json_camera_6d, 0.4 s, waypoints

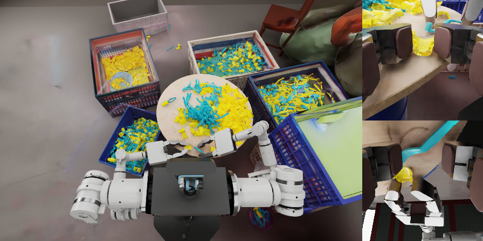R 139 220 1386, -67 37 64, 5 89 -46, 59. L 36 198 1400, 96 -14 24, 24 86 -45, 28. Camera 1354, -1 -46 -89
{"right": {"position": [0.139, 0.220, 1.386], "rotation": [0.744, 0.273, 0.610, 0.053, 0.886, -0.460], "gripper": 0.059}, "left": {"position": [0.036, 0.198, 1.400], "rotation": [0.148, -0.487, -0.860, 0.238, 0.862, -0.447], "gripper": 0.028}}

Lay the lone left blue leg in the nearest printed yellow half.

{"right": {"position": [0.140, 0.214, 1.389], "rotation": [0.745, 0.277, 0.607, 0.049, 0.884, -0.465], "gripper": 0.059}, "left": {"position": [0.036, 0.197, 1.400], "rotation": [0.151, -0.487, -0.860, 0.233, 0.863, -0.448], "gripper": 0.028}}
